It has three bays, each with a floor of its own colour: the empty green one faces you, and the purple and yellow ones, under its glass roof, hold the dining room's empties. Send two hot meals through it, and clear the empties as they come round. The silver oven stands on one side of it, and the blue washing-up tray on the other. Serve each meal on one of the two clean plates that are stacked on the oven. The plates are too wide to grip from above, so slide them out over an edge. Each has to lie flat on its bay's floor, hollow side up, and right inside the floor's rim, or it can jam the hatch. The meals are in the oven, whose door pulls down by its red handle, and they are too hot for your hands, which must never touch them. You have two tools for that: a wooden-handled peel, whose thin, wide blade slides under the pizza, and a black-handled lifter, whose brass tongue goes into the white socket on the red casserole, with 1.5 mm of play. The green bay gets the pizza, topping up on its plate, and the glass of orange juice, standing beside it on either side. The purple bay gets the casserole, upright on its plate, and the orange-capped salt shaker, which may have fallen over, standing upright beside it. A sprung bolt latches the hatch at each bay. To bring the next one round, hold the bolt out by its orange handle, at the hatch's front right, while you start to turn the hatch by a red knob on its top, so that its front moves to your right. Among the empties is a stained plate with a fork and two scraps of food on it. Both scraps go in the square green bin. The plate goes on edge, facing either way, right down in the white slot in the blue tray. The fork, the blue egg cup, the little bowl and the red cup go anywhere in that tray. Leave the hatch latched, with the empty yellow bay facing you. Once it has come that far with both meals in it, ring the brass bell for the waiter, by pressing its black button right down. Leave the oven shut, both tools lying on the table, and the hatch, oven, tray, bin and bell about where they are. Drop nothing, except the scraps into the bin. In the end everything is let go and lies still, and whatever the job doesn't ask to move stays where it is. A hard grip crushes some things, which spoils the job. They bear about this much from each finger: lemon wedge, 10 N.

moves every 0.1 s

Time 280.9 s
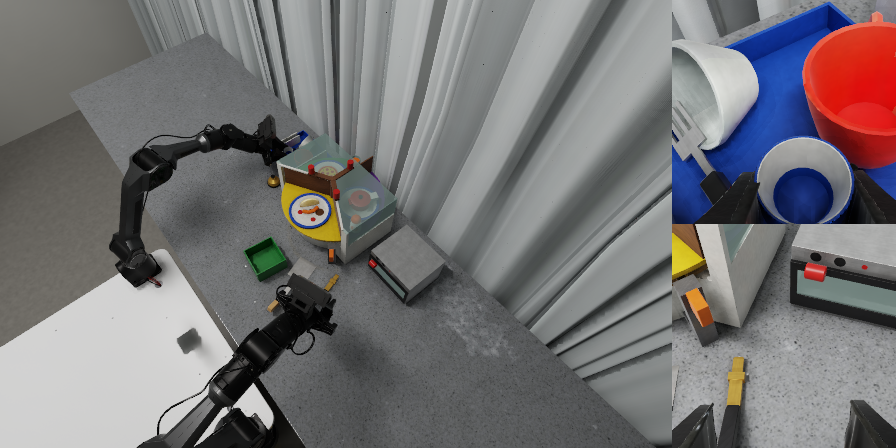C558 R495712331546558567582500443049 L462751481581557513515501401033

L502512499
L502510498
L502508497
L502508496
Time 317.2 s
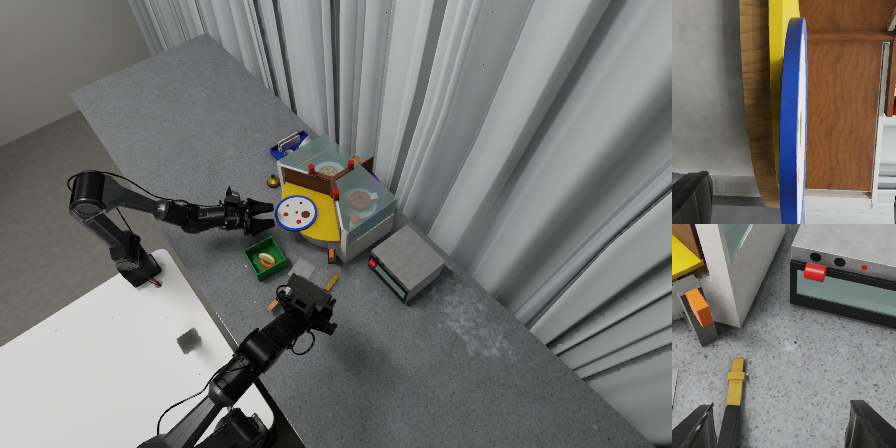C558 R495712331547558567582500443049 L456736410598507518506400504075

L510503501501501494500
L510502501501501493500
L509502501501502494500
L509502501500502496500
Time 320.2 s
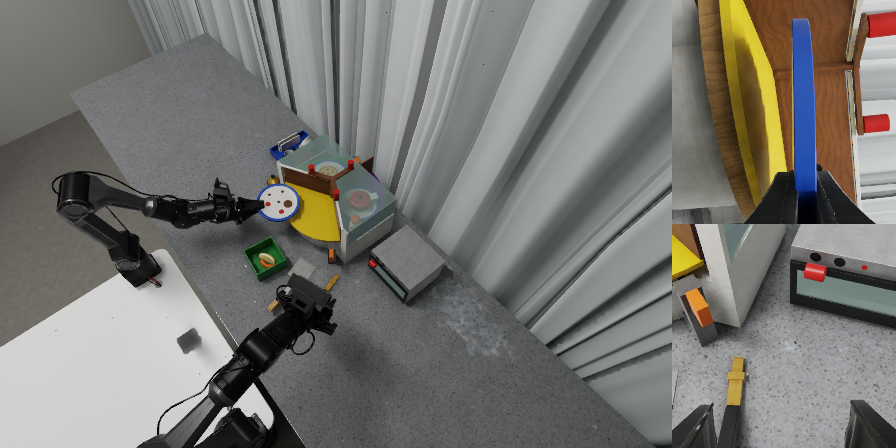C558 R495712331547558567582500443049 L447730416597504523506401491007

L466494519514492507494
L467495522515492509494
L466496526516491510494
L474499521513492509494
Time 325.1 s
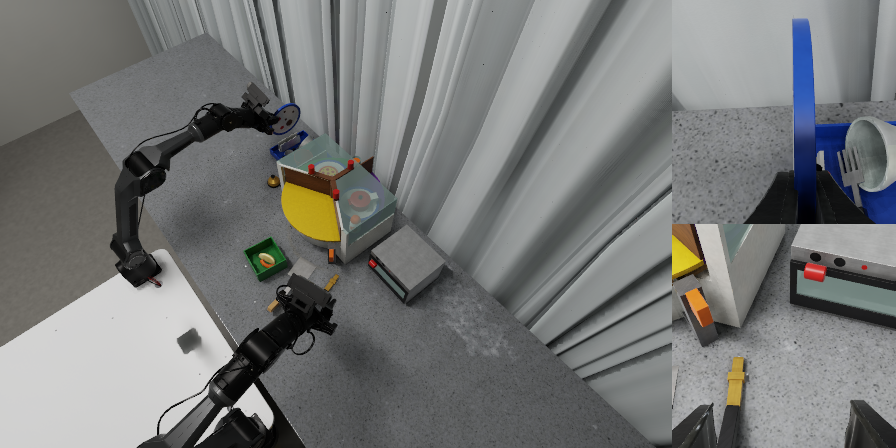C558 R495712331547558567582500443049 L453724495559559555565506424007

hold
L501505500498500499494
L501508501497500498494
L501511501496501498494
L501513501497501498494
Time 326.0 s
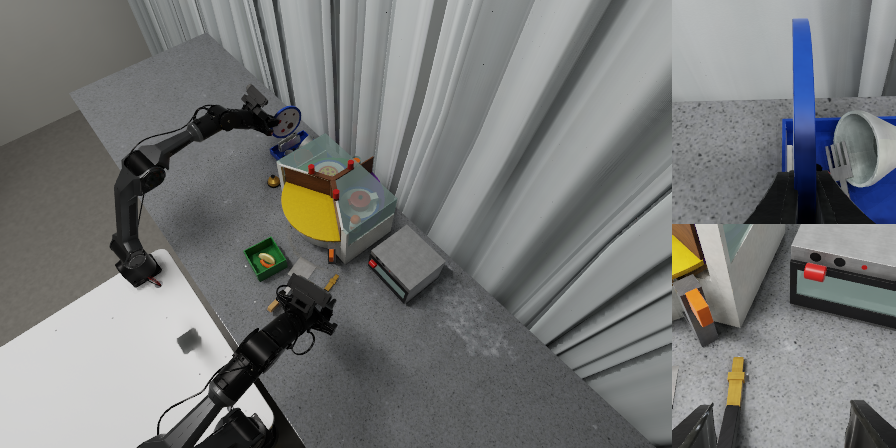C558 R495712331547558567582500443049 L453726495562559551564499423007

L502510502
L502510502
L502510502
L502510502
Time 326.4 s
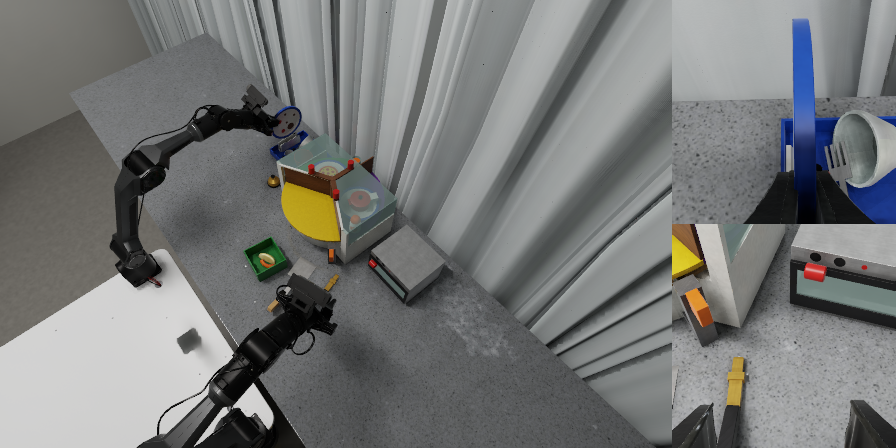C558 R495712331547558567582500443049 L453727495563560550564499423007

L502508501
L501505501
hold
hold
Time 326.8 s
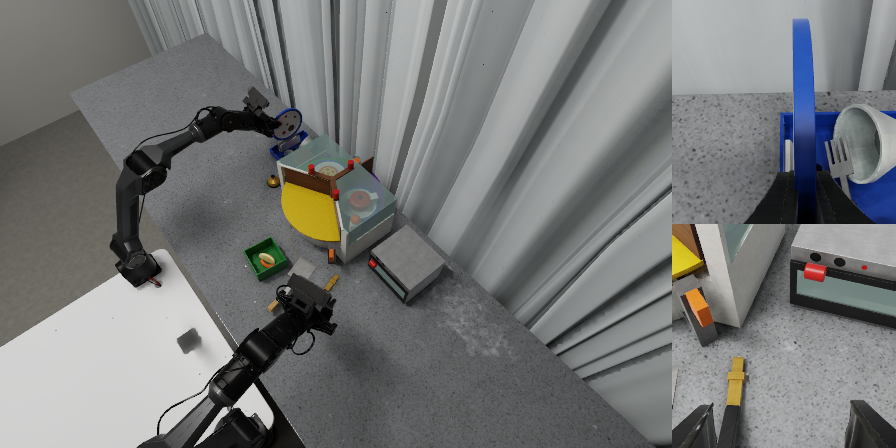C558 R495712331547558567582500443049 L454729495562560550564498423007

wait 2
L500503500
L500506500
L500509500
L501509500
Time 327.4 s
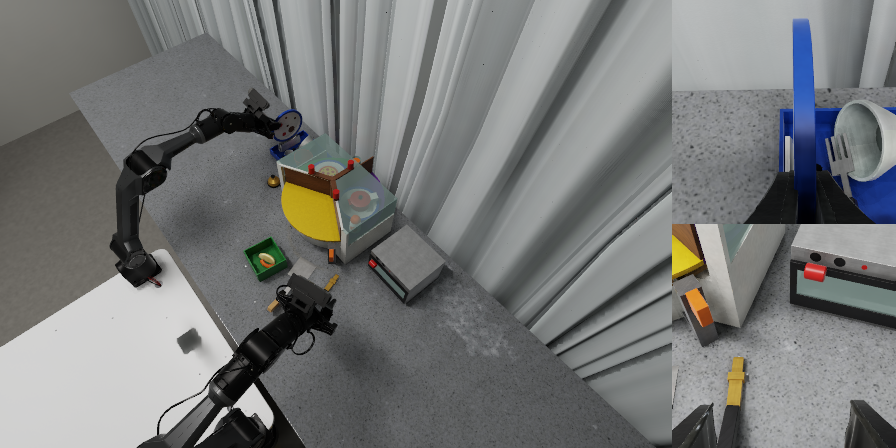C558 R495712331547558567582500443049 L454731495562560550564498423007

L501510500
L501511500
L501509500
L501509500
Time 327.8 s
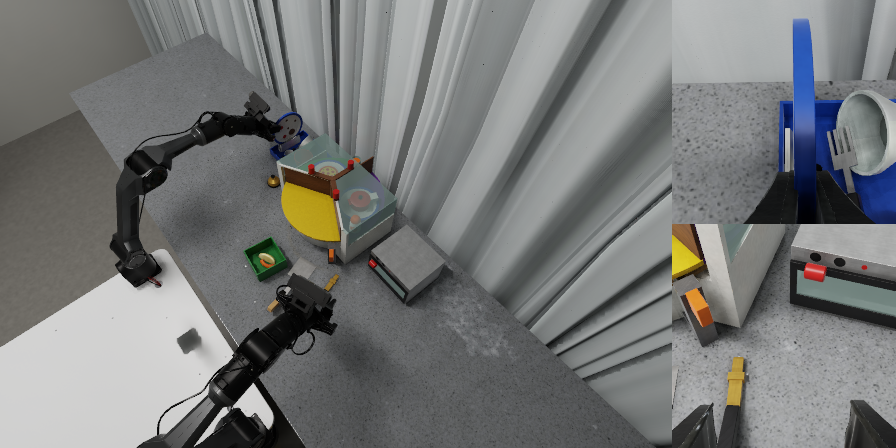C558 R495712331547558567582500443049 L454734496562560550564498423007

L501509500
L501509499
L501508499
L501508499
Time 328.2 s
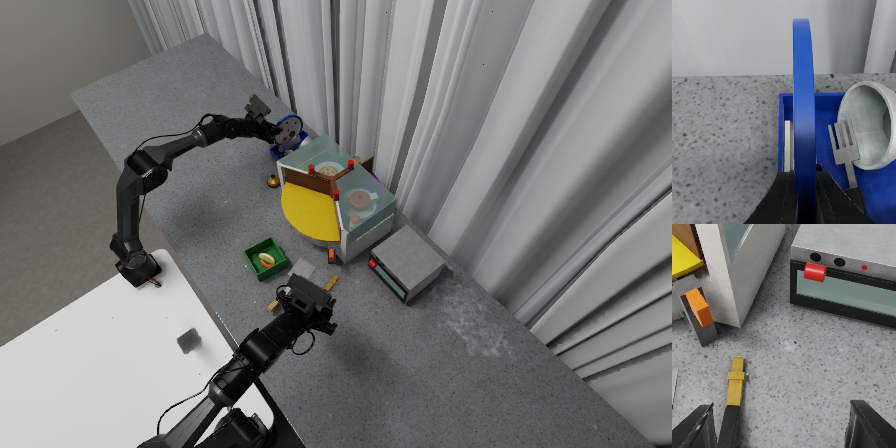C558 R495712331547558567582500443049 L454736496562560550564498423007

L501509500
L501507500
L501505499
L500502499
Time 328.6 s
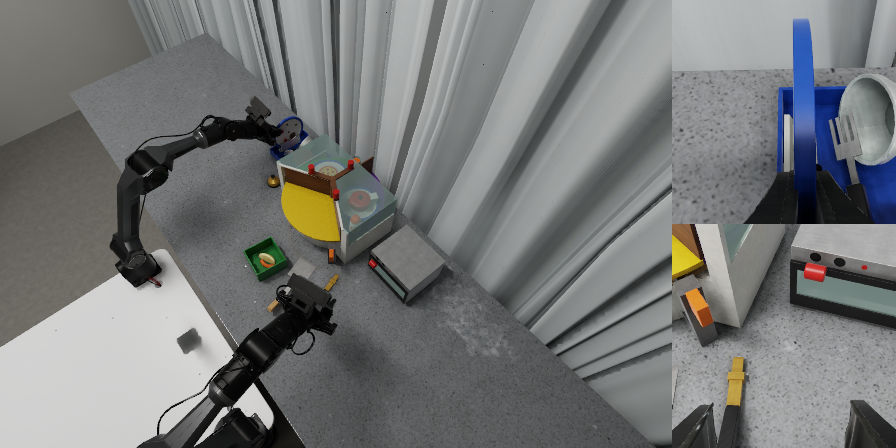C558 R495712331547558567582500443049 L454738496562560550564498423007

hold
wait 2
L500500499500500500518
L500500499500500500518
L500500499500500500513
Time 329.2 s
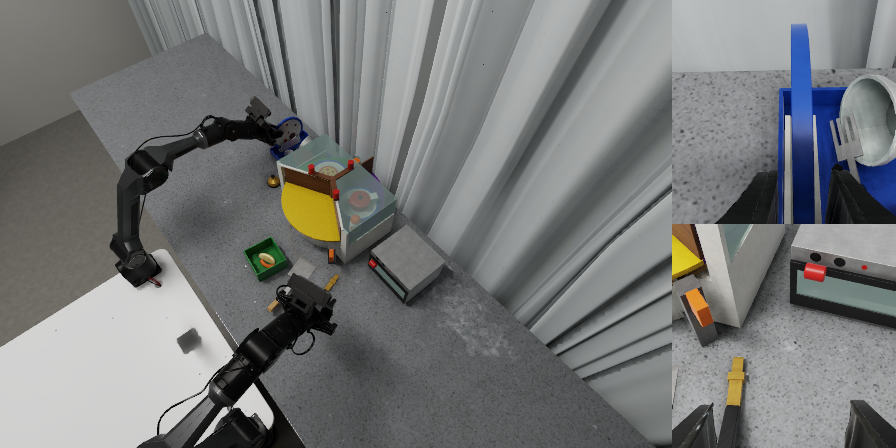C558 R495712331547558567582500443049 L454738496562560550564498423022

hold
hold
hold
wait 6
L493494494
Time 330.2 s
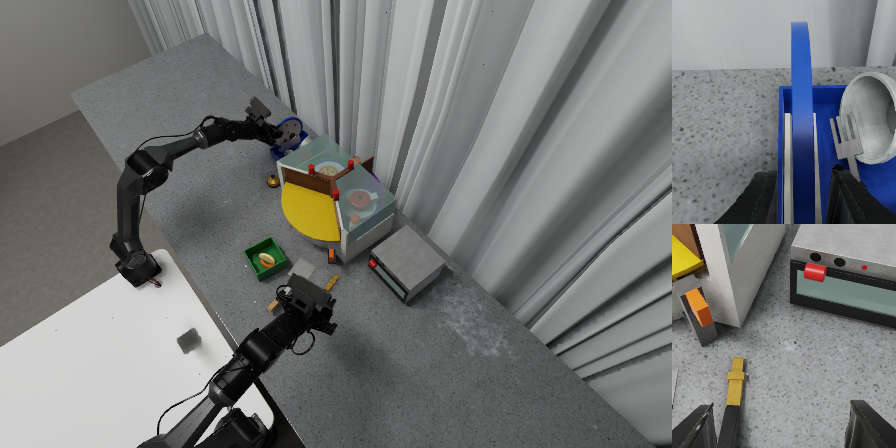C558 R495712331547558567582500443049 L453739495562560550564498423022

L485490488
L481487481499500501500
L481487478498501502500
L487499471494502505500
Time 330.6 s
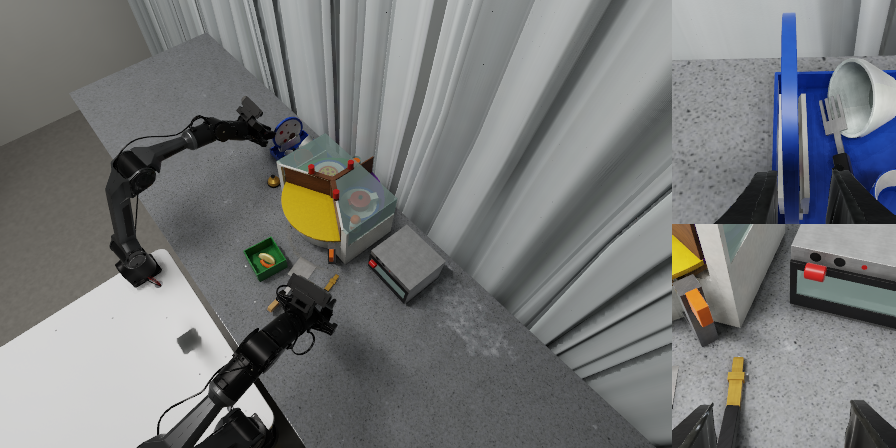C558 R495712331547558567582500443049 L448733489562561549564497423022

L492511464490503509500
L495521459487503512500
L499519469490503510500
L500519471491503510477
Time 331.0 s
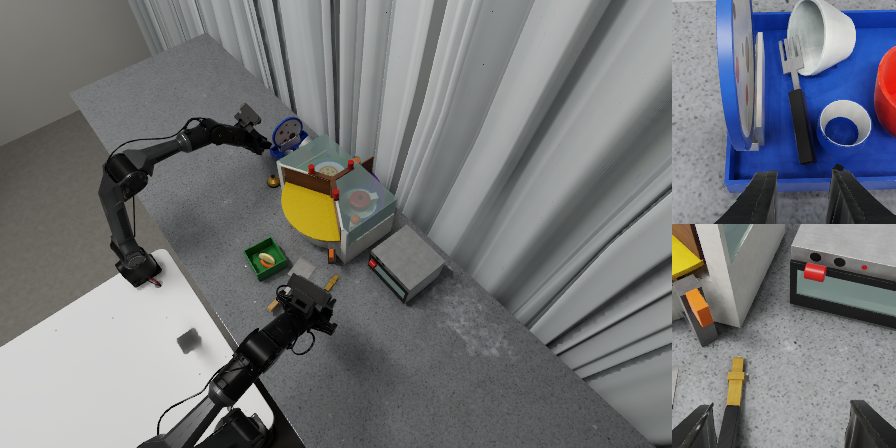C558 R495712331547558567582500443049 L446735479558570541562495422016

L499519471492503510477
L498521467491503512490
L496522465491502513500
L496519476493501511500
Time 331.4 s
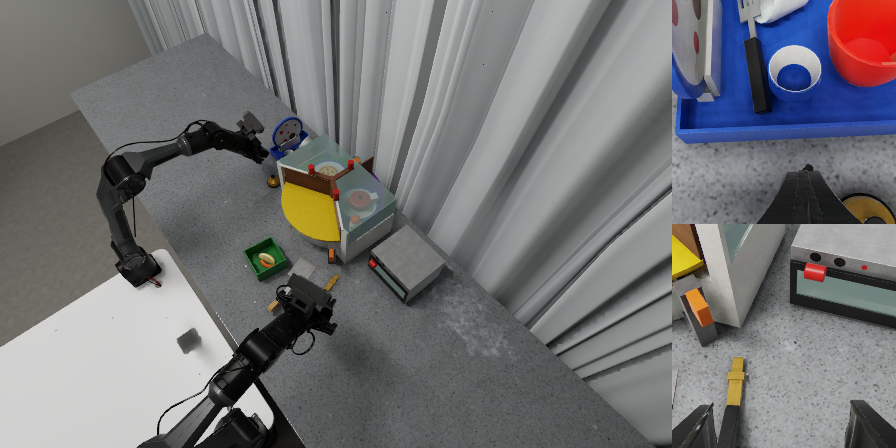C558 R495712331547558567582500443049 L446738469552578534560494421000

L497517478494501510500
L497515480495501509500
L498513479496501509500
L498513481496501508500
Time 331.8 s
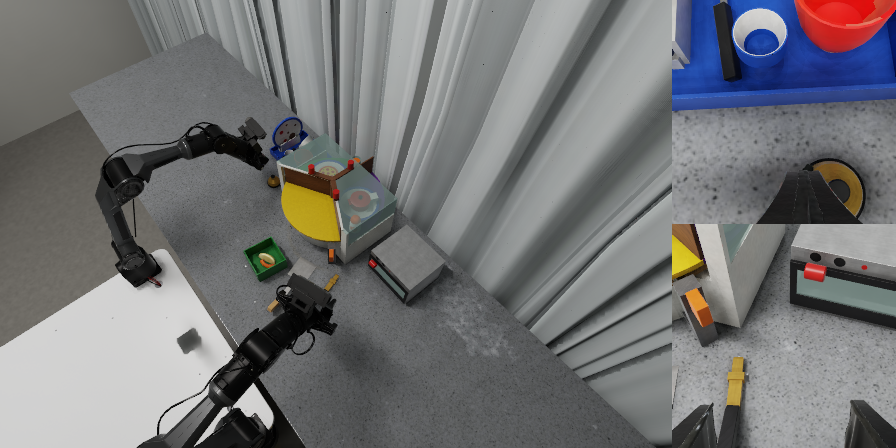C558 R495712331547558567582500443049 L446739463548582531560495420000

L497514484496501508500
L497514487497501508500
L496515488497501508500
L496514489497501508500
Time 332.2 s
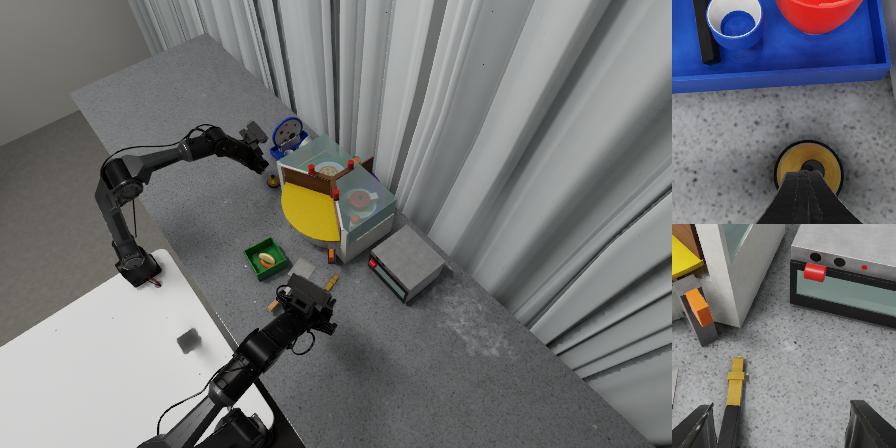C558 R495712331547558567582500443049 L446740459546584530559496420000

L496514489497500508500
L496514490497500507500
L497513493497500506500
L496512496498500506500
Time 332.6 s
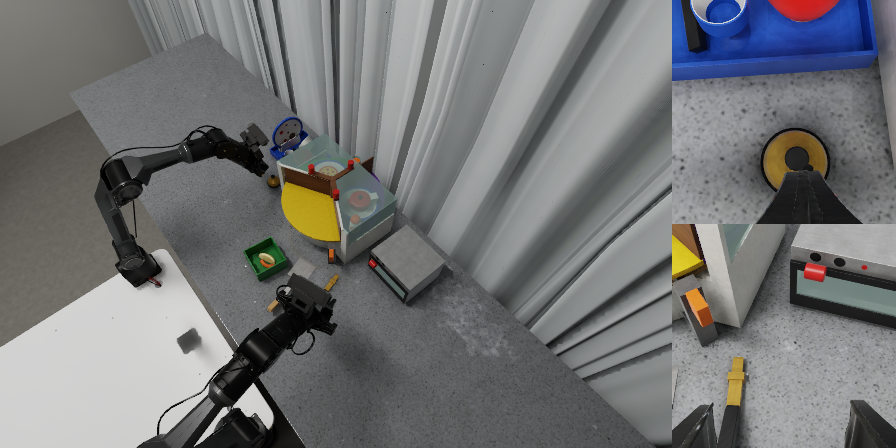C558 R495712331547558567582500443049 L446740457545585529559496420000

L496513497498500506500
L496512498498500506500
L497512498498500505500
L497512499499501505500
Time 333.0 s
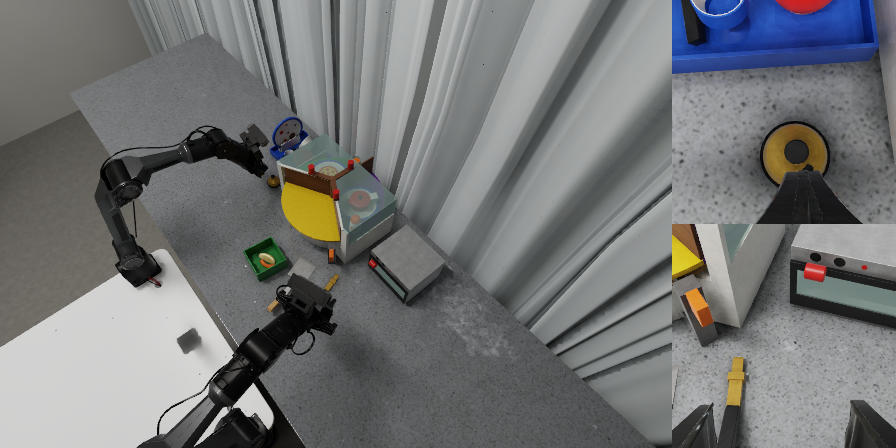C558 R495712331547558567582500443049 L446740456543586528560496420000

L498511499499501504500
L498510500499500504500
L499508500499500503500
L499506500
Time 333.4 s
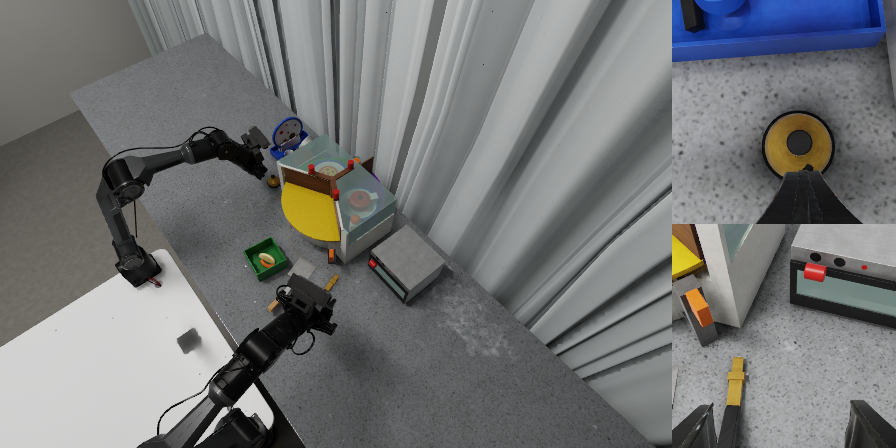C558 R495712331547558567582500443049 L445743456540587527559498420000

hold
hold
hold
L504505502
L507510505
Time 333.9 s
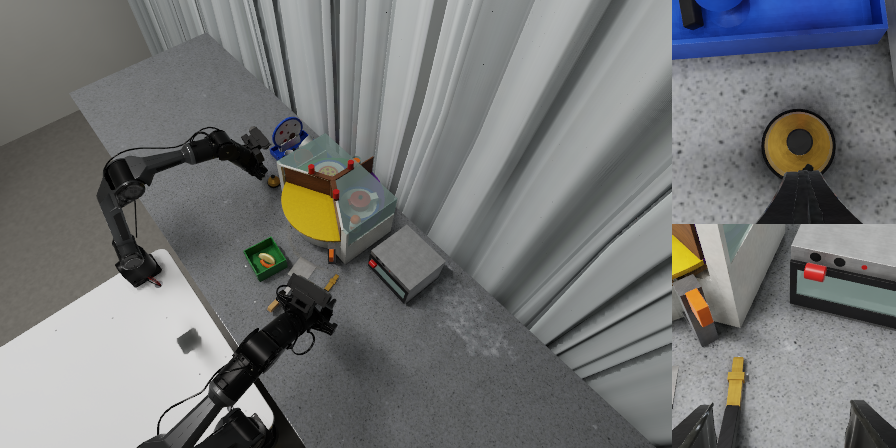C558 R495712331547558567582500443049 L445744456540588527559498420000

L510514507
L512514508
L512512508
L511509508
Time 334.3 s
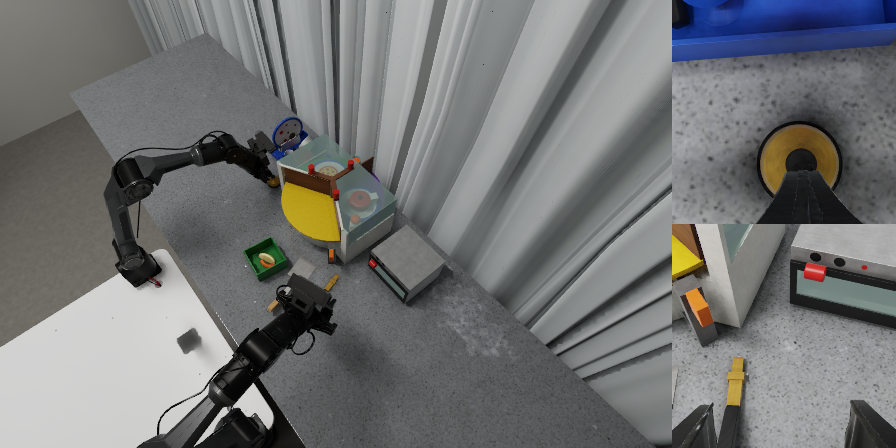C558 R495712331547558567582500443049 L448750458539588526559498420000

L509505506501500497500
L506500504501500497500
L504497503
L503499502
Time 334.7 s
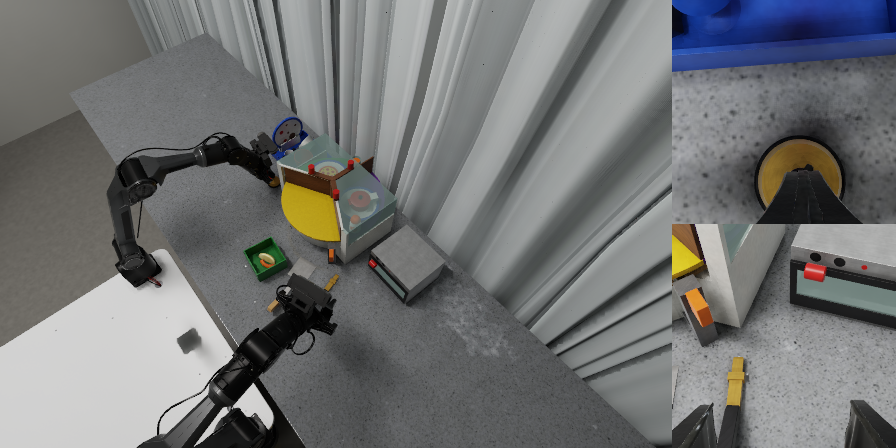C558 R495712331547558567582500443049 L450752459539588527559498420000

L502503502
L502504501
L501506501
L501507501
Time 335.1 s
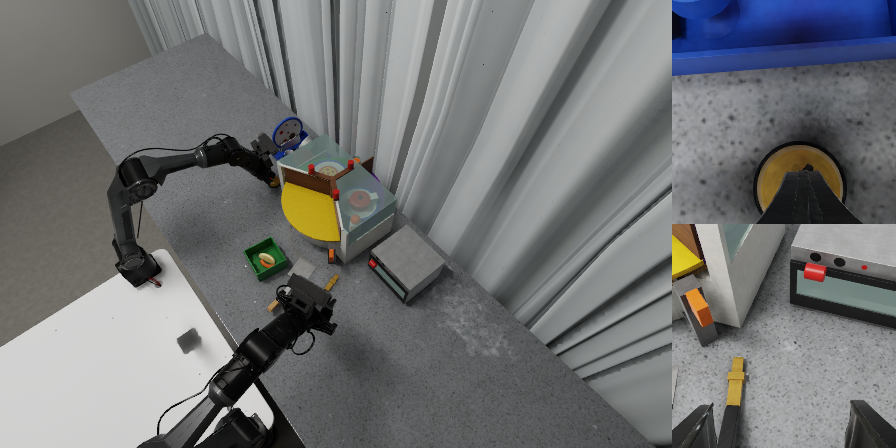C558 R495712331547558567582500443049 L450753459540587527559498420000

L500509501
L500509500
L500507500
L500506500
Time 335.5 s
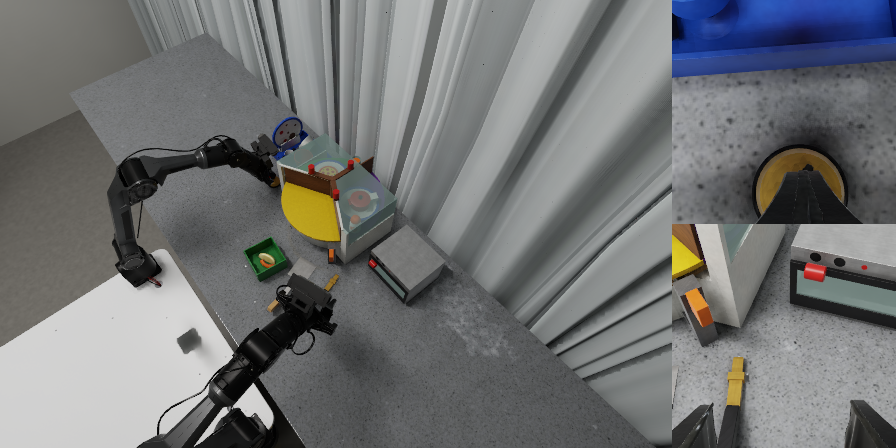C558 R495712331547558567582500443049 L450754460541587528559498420000

L499505500
L499505500
L499505500
L499505500
L499505500
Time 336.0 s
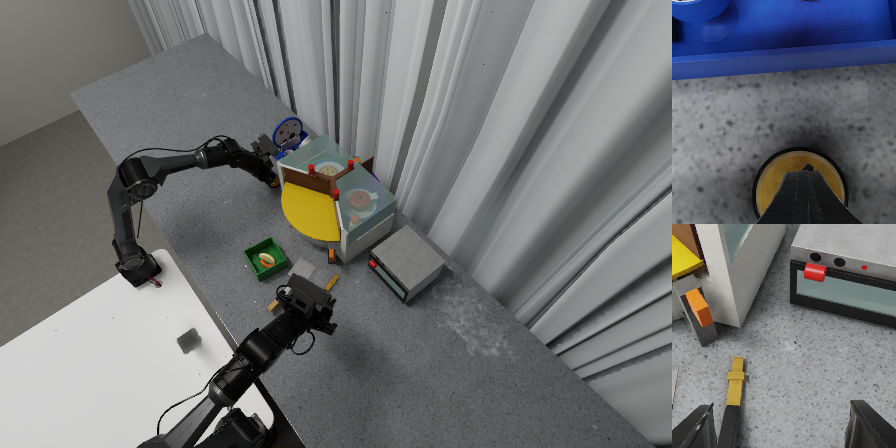C558 R495712331547558567582500443049 L451754460542586528559498419000

L498505499
L498505499
L498504498
L498504498
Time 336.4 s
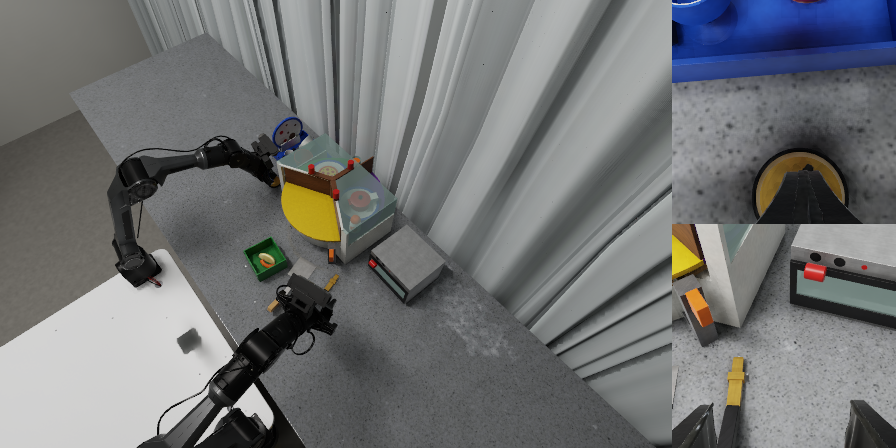C558 R495712331547558567582500443049 L451754460542586528559498419000

L498504498
L498504498
L498504498
L498504499
L498504499
L498505498
L497506497
L496507497
L496509497
L496508497
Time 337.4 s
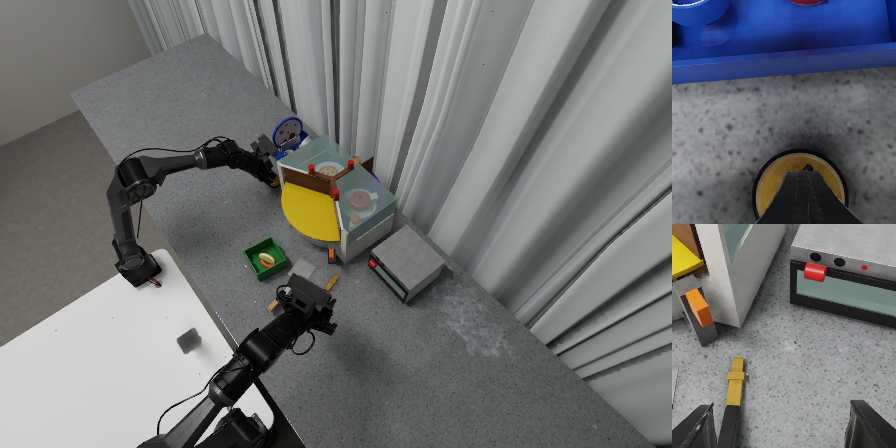C558 R495712331547558567582500443049 L451754460543585529559498419000

L496508497498500503500
L496508497498500503500
L496508497498500503500
L496508497498500503500
L495508498498500503500
L495508498498500503500
L496508497498500503500
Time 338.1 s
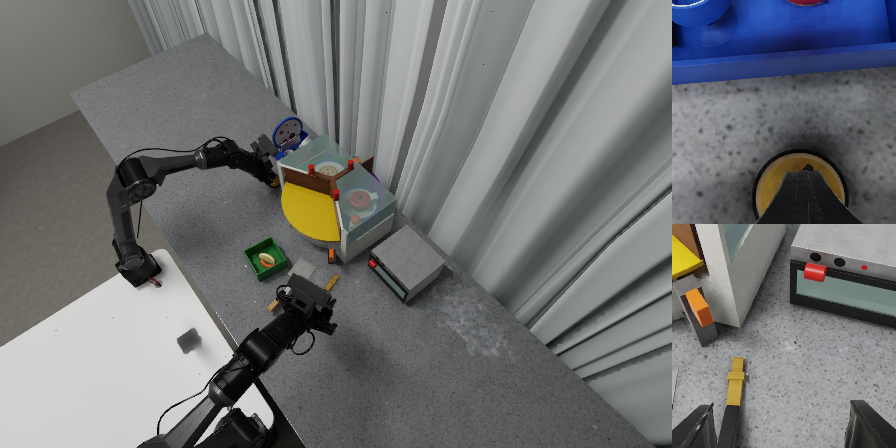C558 R495712331547558567582500443049 L451754460543585529559498419000

L496508497498500503500
L496508497498499503500
L496508497498499503500
L496508497498499503500
L495508498498499503500
L495495498498499503500
L495482498498499503500
L493470496498500503500
L493459495
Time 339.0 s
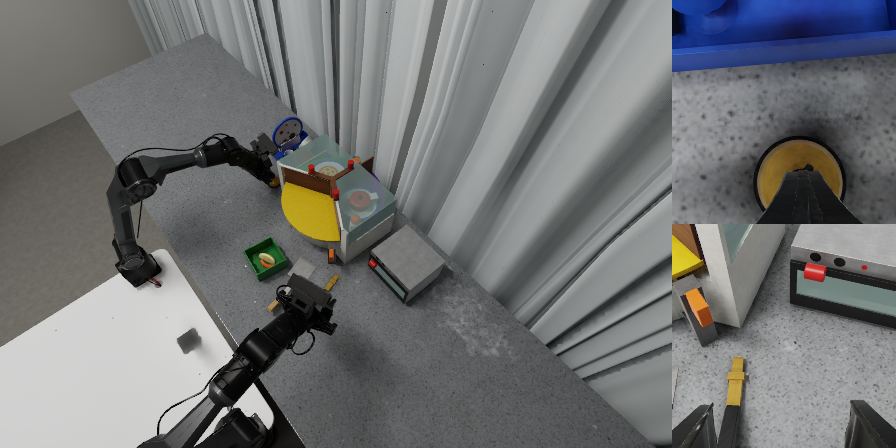C558 R495712331547558567582500443049 L449752459539588526559498419000

L484454484502501497500
L477447473505503493500
L471444466508504489500
L471445463508505487500
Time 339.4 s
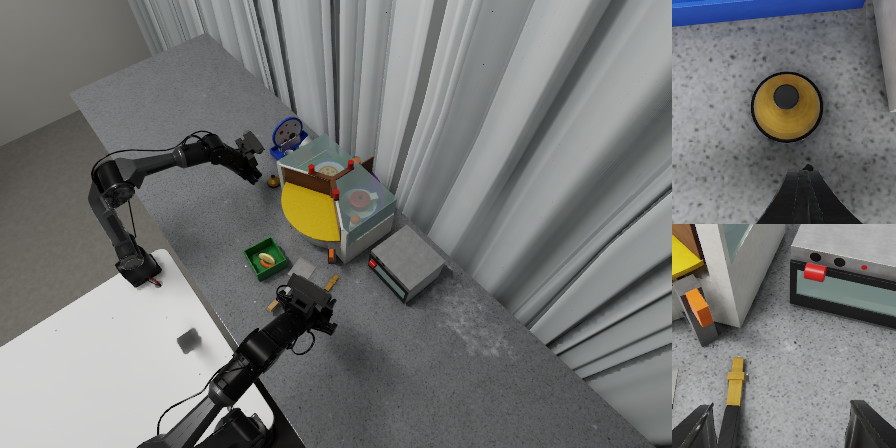C558 R495712331547558567582500443049 L440741450541587526557497418000

L472447463509506485540
L473448464510506484540
L474449464511507482539
L474449464512507481519
